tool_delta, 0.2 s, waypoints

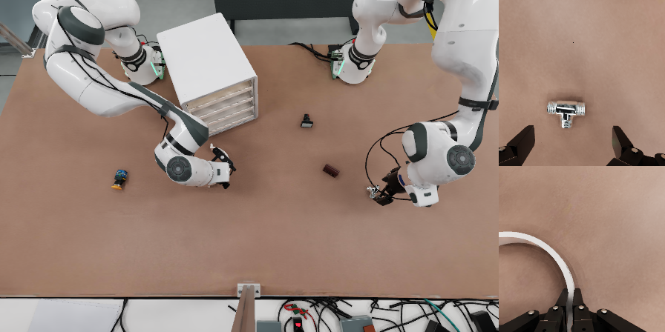R -125 898 276, 21 95 24, 71 2 -71, 8. L 486 856 205, -2 100 2, -54 0 -84, 86. Camera 933, -2 94 34, 100 2 0

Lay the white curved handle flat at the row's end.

R489511507499502498492 L505486499500503507499
